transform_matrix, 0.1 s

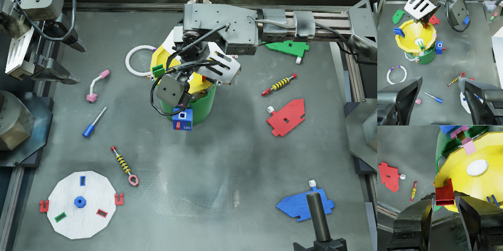R 62 -23 200, 21 -14 -97, 55 83 0, 24. L 4 217 308, 0 -64 -77, -100 0 0, 62. Camera -374 3 836, 44 2 -90, 3 -100 -1
right matrix: -0.806 0.553 0.212 0.062 0.534 0.833 -0.144 -0.023 -0.256 -0.003 -0.967 0.200; gripper: 0.024
left matrix: 0.003 -1.000 -0.001 0.004 -0.770 -0.002 -0.638 0.217 0.638 0.002 -0.770 0.308; gripper: 0.062

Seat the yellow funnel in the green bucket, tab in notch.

right matrix: -0.805 0.553 0.217 0.061 0.533 0.833 -0.145 -0.023 -0.261 -0.001 -0.965 0.184; gripper: 0.000
left matrix: 0.001 -1.000 -0.002 0.004 -0.770 0.000 -0.638 0.217 0.638 0.002 -0.770 0.308; gripper: 0.063
